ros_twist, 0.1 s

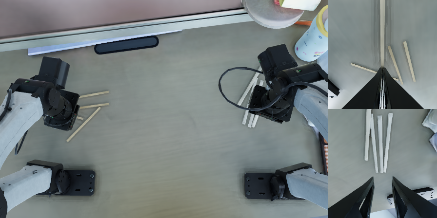R 197 -248 75, -1 2 -100, -33 -95 -2, 40. L 189 283 33, 3 -1 -100, 97 -24 4, 5. Camera 1 -1 856, 25 2 -97, 2 -100 -2

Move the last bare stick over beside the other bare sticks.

right_twist: {linear: {x: 0.000, y: 0.000, z: 0.000}, angular: {x: 0.00, y: 0.00, z: 0.00}}
right_gripper: {position: 0.040}
left_twist: {linear: {x: 0.002, y: -0.003, z: -0.015}, angular: {x: -0.03, y: -0.01, z: 0.04}}
left_gripper: {position: 0.001}
